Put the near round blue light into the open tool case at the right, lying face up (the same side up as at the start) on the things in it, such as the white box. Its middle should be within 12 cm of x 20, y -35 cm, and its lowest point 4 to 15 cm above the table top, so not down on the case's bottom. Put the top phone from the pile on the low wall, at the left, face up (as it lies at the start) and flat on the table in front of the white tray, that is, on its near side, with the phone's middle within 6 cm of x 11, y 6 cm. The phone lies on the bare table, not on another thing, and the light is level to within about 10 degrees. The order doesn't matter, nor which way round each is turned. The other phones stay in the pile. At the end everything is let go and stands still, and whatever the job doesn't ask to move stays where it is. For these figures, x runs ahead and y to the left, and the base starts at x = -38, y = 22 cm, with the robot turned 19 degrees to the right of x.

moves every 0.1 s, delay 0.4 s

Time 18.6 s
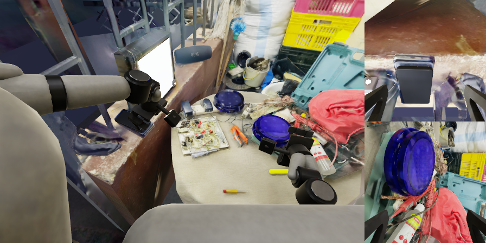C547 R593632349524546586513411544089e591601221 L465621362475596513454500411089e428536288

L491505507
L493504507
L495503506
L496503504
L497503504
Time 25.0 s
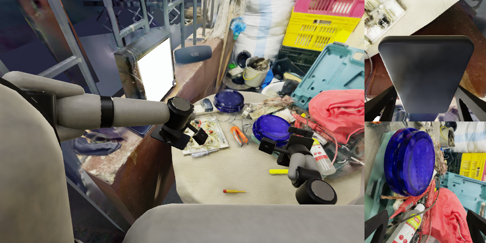C547 R593632349524546586513411544089e591601221 L490636351472595515454500411068e440549297

L522521482
L523522482
L523522482
L523522483
L523522482
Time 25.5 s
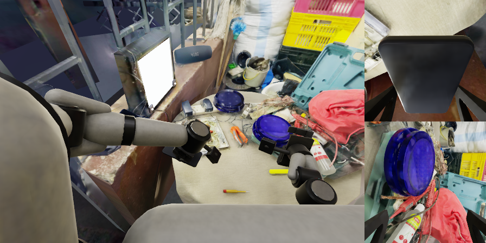C547 R593632349524546586513411544089e591601221 L500647341472595514454499411068e448558299

L523521482
L520523485
L514522491
L509520493
L507514494
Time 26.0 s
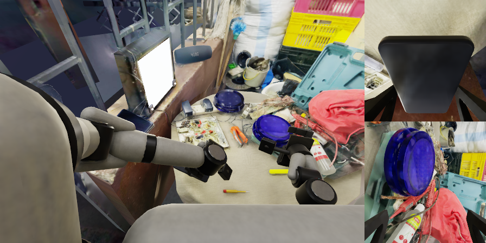C547 R593632349524546586513411544089e591601221 L510659332471595513454499411068e456568299

L505511498
L503511500
L501510501
L502508500
L503506501
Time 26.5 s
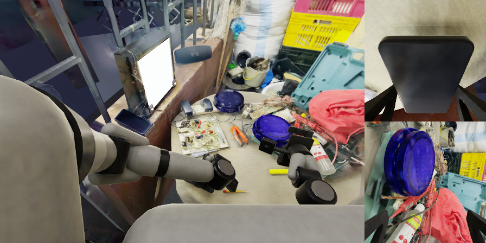C547 R593632349524546586513411544089e591601221 L515668328472595513454499411068e462575297

L503505502
L502504502
L503504502
L502504502
L502502501
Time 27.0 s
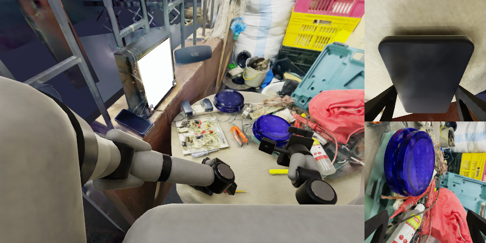C547 R593632349524546586513411544089e591601221 L514673328471595513454499411068e463578296

L502500501
L502500501
L502500501
hold
hold
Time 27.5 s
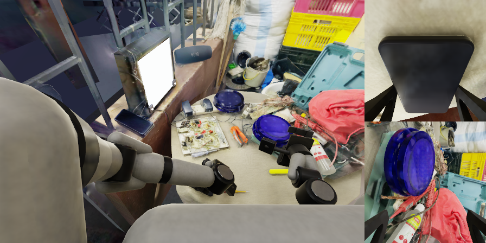C547 R593632349524546586513411544089e591601221 L514674328472595514454499411068e464579295

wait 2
L500500500500500500523
L500499500500500500523
L500493500500500500520
L500486500
L499471499
